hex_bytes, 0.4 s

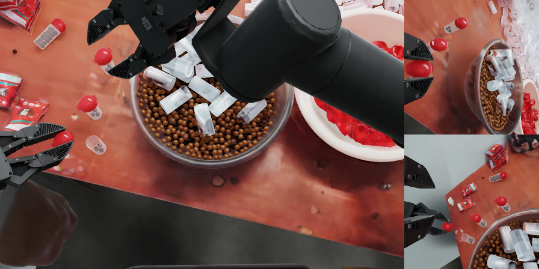R -149 574 274, -64 76 2, 52 46 -72, 43. L -270 749 200, 66 59 47, 52 9 -85, 27. Camera 864, -3 96 27, 100 3 0

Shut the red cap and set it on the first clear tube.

82F7C57688037FF7FE98474286D7D876F7AD73CCFB
